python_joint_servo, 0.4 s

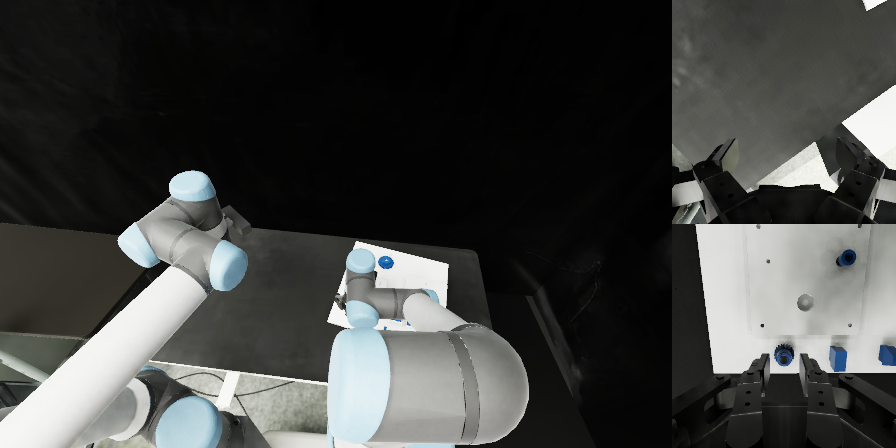R joints -179 -91 138 -137 -90 17, 359 -109 55, 0 0 -100, -27 -96 0, 27. L joints -204 -117 115 -90 -89 18, 336 247 307, 3 0 -100, -68 -74 -2, 85. Camera -127 -43 964, 70 1 -71, 3 -100 3
right.servo_j([-3.122, -1.584, 2.403, -2.386, -1.571, 0.288])
right.gripper.move(0.027)
left.servo_j([-3.569, -2.035, 2.015, -1.570, -1.558, 0.313])
left.gripper.move(0.085)

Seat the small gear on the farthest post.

right.servo_j([-3.122, -1.539, 2.422, -2.451, -1.570, 0.289])
